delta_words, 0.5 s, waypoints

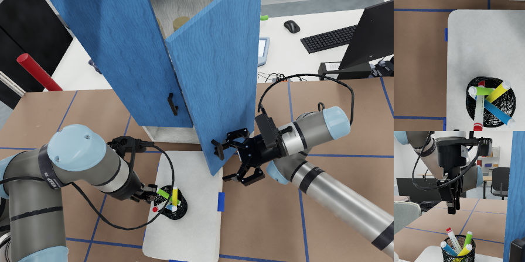R -44 592 259, -95 26 -18, -18 0 98, 88. L -258 606 181, 0 100 0, 99 0 -11, 31. Camera 923, -15 84 53, 98 18 0

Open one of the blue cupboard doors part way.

R right 9 near 2 ccw 1 L right 0 open 1
